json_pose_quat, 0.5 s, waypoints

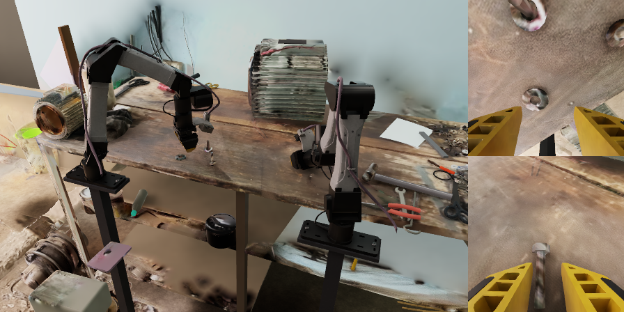R 344 -209 19, 63 57 -52, 69 -73 3, 28. L 227 175 57, 2 0 -100, -70 -71 -1, 51. Camera -809 -422 735, 79 32 -52, 37 -93 -1
{"right": {"position": [0.344, -0.209, 0.019], "rotation": [0.169, -0.809, -0.328, -0.458], "gripper": 0.028}, "left": {"position": [0.227, 0.175, 0.057], "rotation": [0.004, -0.926, 0.378, -0.008], "gripper": 0.051}}

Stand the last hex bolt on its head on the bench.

{"right": {"position": [0.335, -0.208, 0.013], "rotation": [0.173, -0.816, -0.326, -0.445]}, "left": {"position": [0.225, 0.204, 0.030], "rotation": [-0.001, -0.936, 0.352, -0.017], "gripper": 0.052}}
